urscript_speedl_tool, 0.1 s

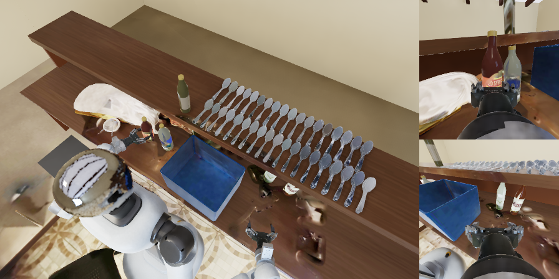R 261 1168 208, 13 58 80, 99 -1 -16, 102. L -403 1223 791, 72 22 66, 65 11 -75, 71. Camera 1373, 0 86 51, 100 0 0

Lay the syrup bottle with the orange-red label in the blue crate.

speedl(in_tool([0.005, 0.003, -0.001, 0.00, 0.00, 0.00]), a=5) # right
rq_move(0) # right
speedl(in_tool([0.249, 0.035, -0.045, -0.42, -0.01, 0.88]), a=5) # left
rq_move(181) # left
